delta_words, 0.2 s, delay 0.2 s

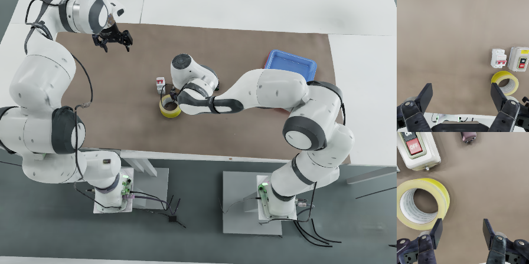R -42 1037 531, 0 100 3, 96 1 -29, 63. L -334 860 700, 0 100 0, 100 0 5, 89. Camera 1142, 1 94 35, 100 -2 0

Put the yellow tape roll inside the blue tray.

R left 40 down 53 away 21 tipnear 2 cw 1 open 1 L right 0 close 1
